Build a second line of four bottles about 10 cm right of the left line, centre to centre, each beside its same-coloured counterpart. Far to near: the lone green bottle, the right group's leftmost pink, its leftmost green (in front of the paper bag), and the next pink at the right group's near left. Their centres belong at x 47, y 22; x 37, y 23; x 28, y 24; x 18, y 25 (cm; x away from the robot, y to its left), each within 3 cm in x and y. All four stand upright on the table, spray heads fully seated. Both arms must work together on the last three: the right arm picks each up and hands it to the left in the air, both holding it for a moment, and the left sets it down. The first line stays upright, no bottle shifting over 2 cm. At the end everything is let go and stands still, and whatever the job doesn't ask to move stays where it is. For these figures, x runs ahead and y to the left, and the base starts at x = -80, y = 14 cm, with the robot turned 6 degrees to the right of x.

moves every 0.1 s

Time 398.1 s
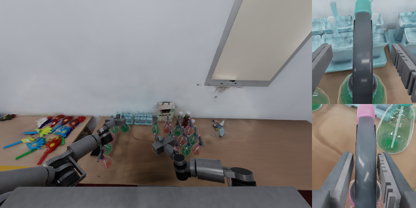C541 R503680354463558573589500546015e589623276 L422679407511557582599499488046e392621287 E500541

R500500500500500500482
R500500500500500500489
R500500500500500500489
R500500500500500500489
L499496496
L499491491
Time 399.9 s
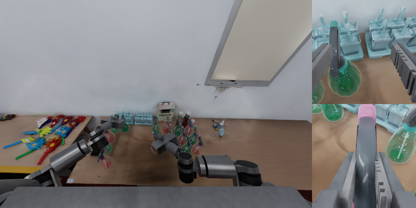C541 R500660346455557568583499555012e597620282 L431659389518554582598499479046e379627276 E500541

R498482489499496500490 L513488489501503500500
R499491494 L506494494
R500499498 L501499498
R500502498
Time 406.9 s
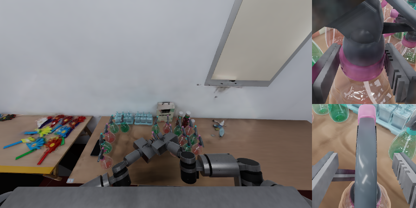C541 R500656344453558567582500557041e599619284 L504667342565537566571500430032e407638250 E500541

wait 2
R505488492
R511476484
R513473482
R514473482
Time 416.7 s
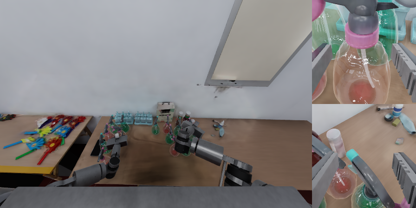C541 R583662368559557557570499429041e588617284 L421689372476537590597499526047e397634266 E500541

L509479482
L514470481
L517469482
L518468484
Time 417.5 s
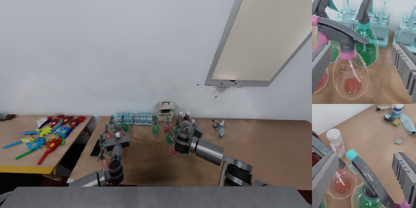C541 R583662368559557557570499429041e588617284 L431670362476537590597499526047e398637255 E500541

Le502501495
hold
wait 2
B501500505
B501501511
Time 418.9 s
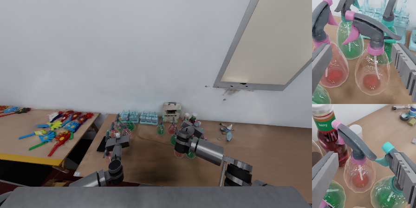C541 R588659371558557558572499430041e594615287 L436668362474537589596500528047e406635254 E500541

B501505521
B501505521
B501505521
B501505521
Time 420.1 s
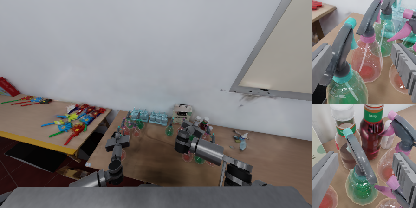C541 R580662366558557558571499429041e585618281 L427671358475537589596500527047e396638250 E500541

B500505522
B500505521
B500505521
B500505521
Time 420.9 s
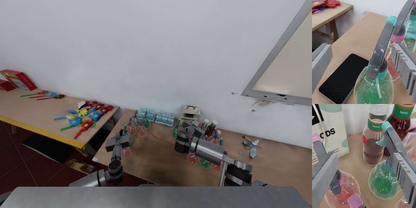C541 R581662367558557558571499429041e586618283 L428671359475537589596500527047e398638252 E500541

B499505521
B499505521
B499505521
B499506521
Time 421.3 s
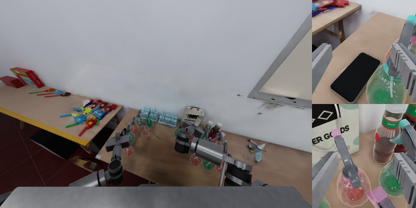C541 R583662368558557558571499430041e589618283 L431670359474537589596500528047e401638251 E500541

B499506522
B499506522
B499505522
B499505521
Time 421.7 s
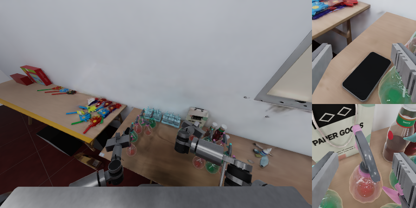C541 R579662368558557558571499430041e584618283 L426671359475537589596500528047e396638251 E500541

B499505521
B499506521
B499506521
B499506521
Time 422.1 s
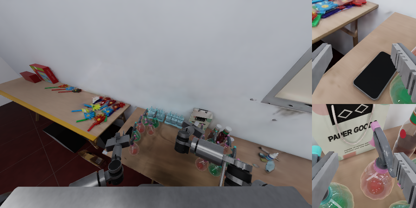C541 R578662368558557558571499430041e584618283 L426671359475537589596500528047e396638251 E500541

B500505521
B500505522
B500505522
B499506521
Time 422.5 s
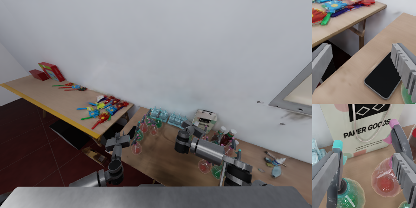C541 R582661368559557558571499429041e587617284 L430670361476537590596500526047e398637253 E500541

B499506521
B499506521
B499505516
B499503510
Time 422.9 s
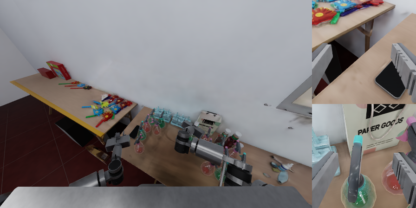C541 R582662362558557558571499430041e587618277 L429671353475537589596500527047e399638246 E500541

B499502506
hold
hold
hold
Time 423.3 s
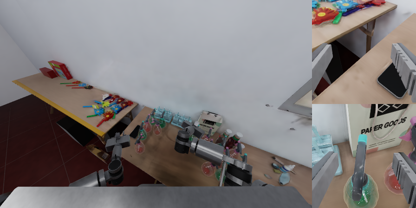C541 R582662361558557558571499429041e587618277 L430671354475537590596500527047e399638246 E500541

hold
hold
R501506503500500500512
R503511505500499500512
R503511505500498501500
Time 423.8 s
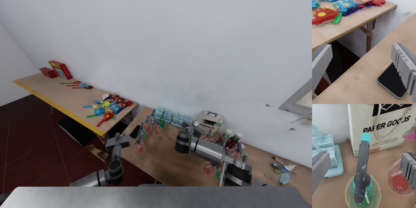C541 R583664363557557559572500430053e587618277 L430671354475537590596500527047e399638246 E500541

R503512505
R504512505500499500500
R503511504500498500500e506497505
R502509504e506496506
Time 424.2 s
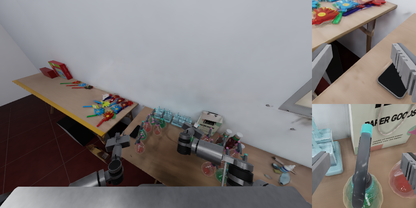C541 R584670365556557560573500432053e589618277 L430671354475537590596500527047e399638246 E500541

R503505503
R501505503500499500500
R502507503
R502507503
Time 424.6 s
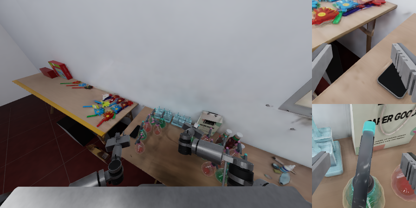C541 R585673366556557560574500432053e589617278 L430671354475537590596500527047e399638246 E500541

R501506503500499500500
R501505502
R502505502
R501505502500499500500e504497505
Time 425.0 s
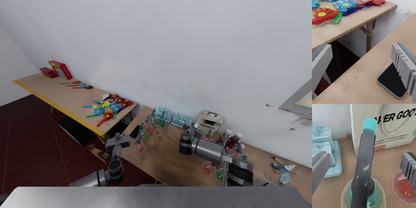C541 R586675367555557561574500433053e589617278 L430671354475537590596500527047e399638246 E500541

R501504502e505497505
R503504501
R501503502
R500503501
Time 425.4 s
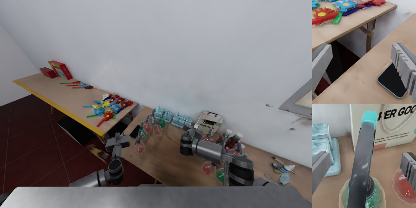C541 R587677367555557561575499434053e590617279 L430671354475537590596500527047e399638246 E500541

R501503501500499500500
R501503501
R500502501
R500502501
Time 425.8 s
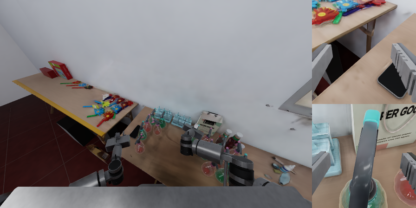C541 R587678368554557561575499434053e590617279 L430671354475537590596500527047e399638246 E500541

R501502501e504497504
R500502501e505497505
R502501502
R500501501500499500500
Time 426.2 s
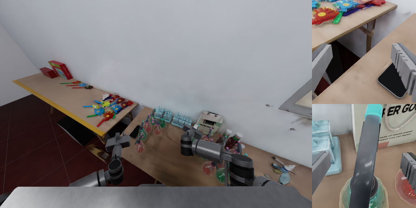C541 R587679368554558562576499435053e590616280 L430671354475537590596500527047e399638246 E500541

R501502501
R501503501
hold
R500502501
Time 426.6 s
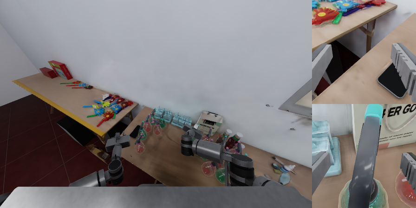C541 R587680369554557562576499435053e590616280 L430671354475537590596500527047e399638246 E500541

hold
Re504498503
Re505499503
hold
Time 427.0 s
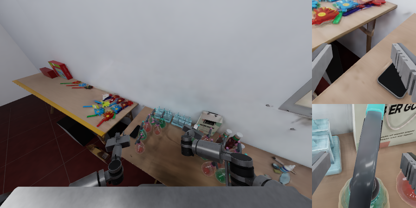C541 R587681369553558562576499435053e590615280 L430671354475537590596500527047e399638246 E500541

hold
hold
R500500500500500500460
R500500500500500500460
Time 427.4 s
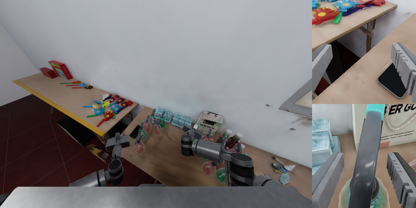C541 R587681369553557562576499435025e590615280 L430671354475537590596500527047e399638246 E500541

R500499500500500500468
R500499500500499500483
R500500500500500500489
R501500500500500500489
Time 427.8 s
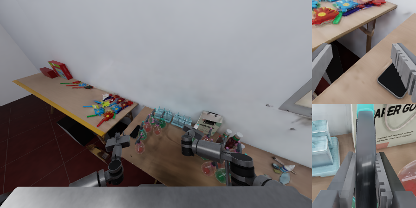C541 R587681369553557562576499435012e590615281 L430671354475537590596500527047e399638246 E500541

R499500500500499501489
hold
hold
R496490499500498500490
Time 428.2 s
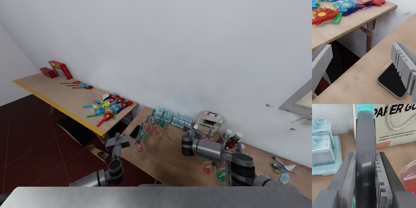C541 R586680369552558563577500436012e592615281 L430671354475537590596500527047e399638246 E500541

R492480498500495500490
R482475495500489500490
R473473492500484500490
R471475492500483500490
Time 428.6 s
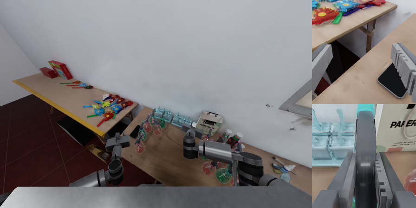C541 R576669367540558571588499452012e601616282 L430671354475537590596500527047e399638246 E500541

R470475492500483500490
R469475491500483500490
R470475492501483501490
R470476492501482501490
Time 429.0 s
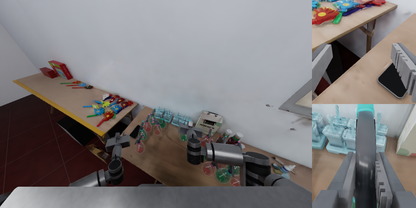C541 R563659362519558579597500476012e608615282 L430671354475537590596500527047e399638246 E500541

R469475491500482500490
R470475491500483500490
R469475492500483501490
R469475491500483501490
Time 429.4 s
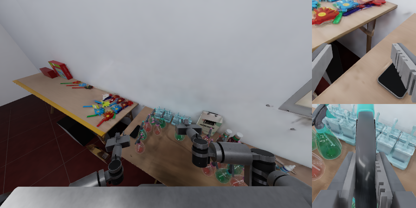C541 R549648358497558581600500503012e613612285 L430671354475537590596500527047e399638246 E500541

R469474491500482500490
R469475491501482500490
R468474491501482501490
R469474491500483501490
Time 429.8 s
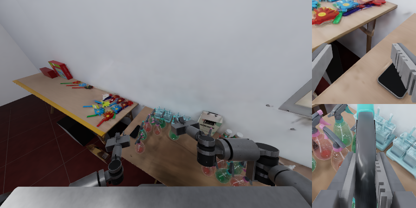C541 R534638354475558578595500530012e615607288 L430671354475537590596500527047e399638246 E500541

R468473491500483501490
R476480492500486500490e499496503
R483485494500490500490e498502499
R490493496500495501490
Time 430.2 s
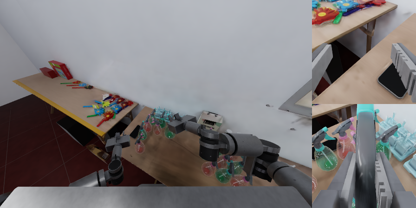C541 R525630352462558572588499547012e615604290 L430671354475537590596500527047e399638246 E500541

R498497499
hold
hold
hold
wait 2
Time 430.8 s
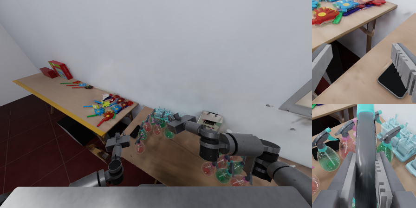C541 R525630352461558572588500548012e615604290 L430671354475537590596500527047e399638246 E500541

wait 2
L503500501499501500500e500500501
L511501502498504500500e501499503
L521502504495507500500e503499505
L531502506493511500500e506498509
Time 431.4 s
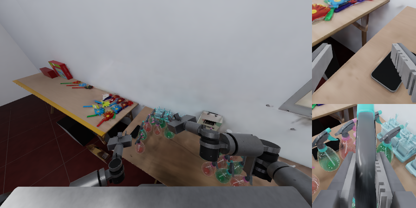C541 R525630352461557572588500548012e615604290 L436672355482542589598502519047e400638248 E500541

L542500507493514499500e507497511
L551497506492517499500e509496514
L559492504493520499500e510495515
L565486501495523498500e510494515
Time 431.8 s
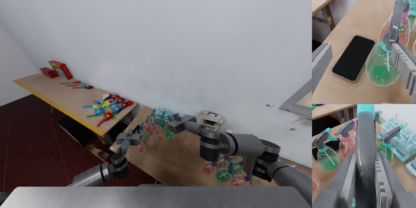C541 R525630352461557572588500548012e615604290 L456670357503551586600502495047e403636253 E500541

L572478498497526497500e511494516
L574472494499526497500e512493516
L573466489501526496500e512492516
L567462486503525495500e510492515
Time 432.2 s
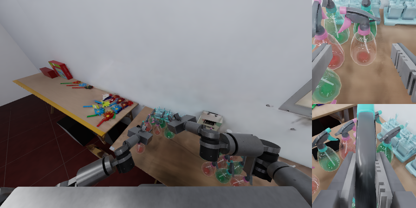C541 R525630352461557572588500548012e615604290 L491657353542551575588499452047e409633260 E500541

L561460483505524495500e509492514
L556459481506522495500e509492513
L547462481507519495500e508493511
L536468483506515496500e506494508
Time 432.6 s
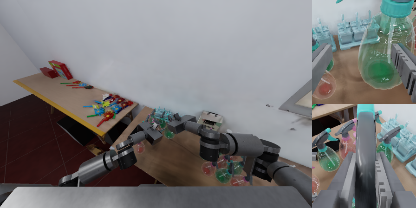C541 R525630352461557572588500548012e615604290 L513641346567541562568500427047e412630265 E500541

L526475487504510497500e505495507
L515484492503506498500e503497504
L505494497e501499501
hold
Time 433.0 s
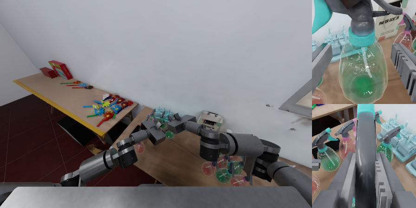C541 R525630352461557572588500548012e615604290 L518635343572537558562501422047e413629266 E500541

hold
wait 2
L504502503
L508504506
L508504507
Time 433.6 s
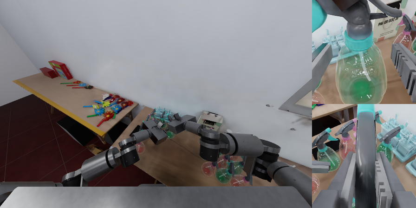C541 R525630352461557572588500548012e615604290 L521636344573537558562501422047e415628267 E500541

L507503506
L507502505
L506502505
L505501504
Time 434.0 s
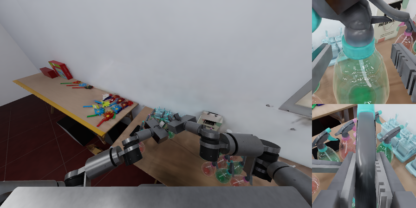C541 R525630352461557572588500548012e615604290 L524637346573537558562501421047e418627268 E500541

L504502503
L504502503
L504502504
L504501503
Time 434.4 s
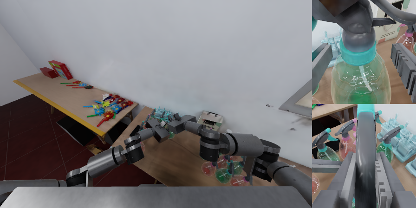C541 R525629352461557572588500548012e615604290 L525638347573537558562501421047e419626269 E500541

L503501503
L503501503
L503501502
L502501502
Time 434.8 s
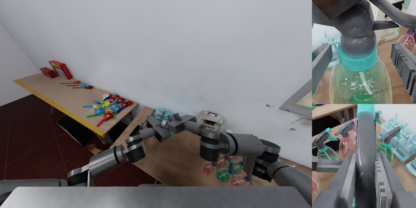C541 R525629352461557572588500548012e615604290 L527639348573537558562501421047e421625269 E500541

L502501502
L502501502
L502501501
L501500501
